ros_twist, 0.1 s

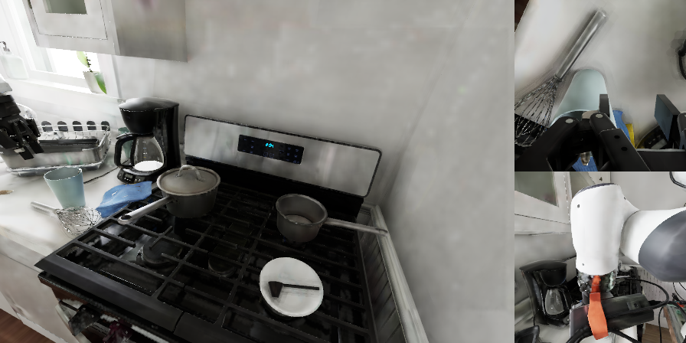R 380 251 176, 15 -20 -97, 77 64 -1, 44. Camera 123 -601 480, 83 34 -44, 42 -90 11

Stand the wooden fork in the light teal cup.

twist: {linear: {x: -0.087, y: 0.134, z: -0.150}, angular: {x: 0.77, y: 0.63, z: -0.14}}
gripper: {position: 0.044}
